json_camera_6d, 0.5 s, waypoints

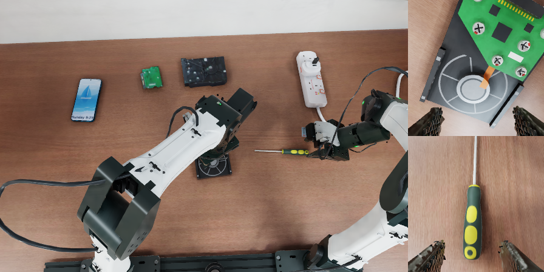R 305 33 771, -58 27 77, 5 -93 36, 43. L 24 46 737, -2 32 95, 83 -52 20, 59. Camera 788, -1 -36 -93
{"right": {"position": [0.305, 0.033, 0.771], "rotation": [-0.815, -0.245, -0.525, 0.049, -0.932, 0.358], "gripper": 0.043}, "left": {"position": [0.024, 0.046, 0.737], "rotation": [-0.557, -0.789, 0.258, 0.830, -0.522, 0.197], "gripper": 0.059}}

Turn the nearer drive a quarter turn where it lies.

{"right": {"position": [0.284, 0.050, 0.805], "rotation": [-0.773, -0.280, -0.570, 0.058, -0.925, 0.375], "gripper": 0.042}, "left": {"position": [0.026, 0.073, 0.782], "rotation": [-0.558, -0.771, 0.307, 0.830, -0.516, 0.213], "gripper": 0.058}}
